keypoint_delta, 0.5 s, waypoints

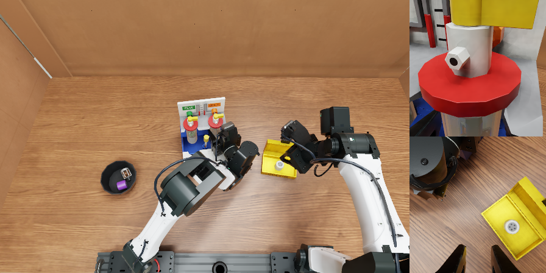R 239 712 304, -39 87 29, 74 11 67, 22. L 36 827 460, -44 10 89, 90 2 44, 52. Camera 923, -1 89 46, 100 1 0

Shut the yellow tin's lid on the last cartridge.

R497513569551520505542516473 L518467450506498502498504499
